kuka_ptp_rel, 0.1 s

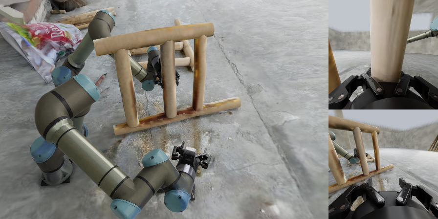R joints 44 -62 75 -61 -28 44, 658 -431 296, 43 84 -34, 89 -45 0, 88. L joints 75 -49 96 -215 -154 -169, 628 -2 277, 18 -98 -9, -98 -18 1, 83. Camera 445 -1007 1119, 10 70 -71, 99 -15 0

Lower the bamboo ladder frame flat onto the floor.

R: GRIP(87.6)
L: PTP_REL {A1 -0.02, A2 -0.21, A3 0.19, A4 0.47, A5 0.10, A6 0.31}
L: GRIP(82.6)
